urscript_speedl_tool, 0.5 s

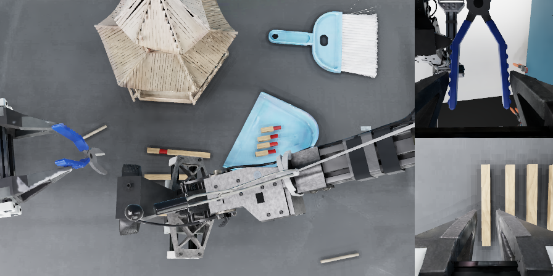R -70 783 96, -41 91 0, 0 0 100, 15. L -204 612 159, 97 14 19, -19 0 98, 52. Camera 809, -1 96 27, 100 1 0

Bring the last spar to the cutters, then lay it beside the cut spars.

speedl(in_tool([-0.042, 0.166, -0.063, -0.32, 0.00, 0.01]), a=5) # right
rq_move(151) # right
speedl(in_tool([0.000, 0.000, 0.000, 0.00, 0.00, 0.00]), a=5) # left
rq_move(70) # left
